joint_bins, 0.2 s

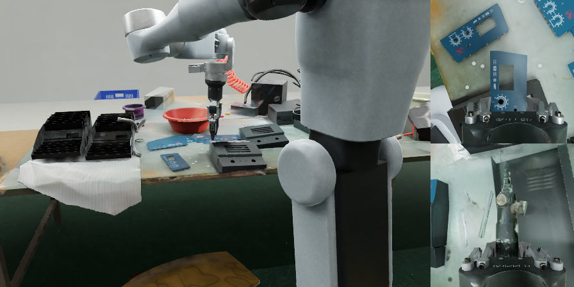R joints 20 13 -83 92 132 -42 24, 460 -424 73, 27 20 -94, -26 -93 -27, 37. L joints -3 -66 54 -77 -164 -19 -88, 498 57 79, -3 6 -100, 79 -61 -6, 60. Camera -522 625 449, 82 -46 -32, -49 -87 0

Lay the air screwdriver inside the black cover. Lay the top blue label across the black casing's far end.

157 143 71 104 107 128 68 0 125 119 132 135 125 98 128 137
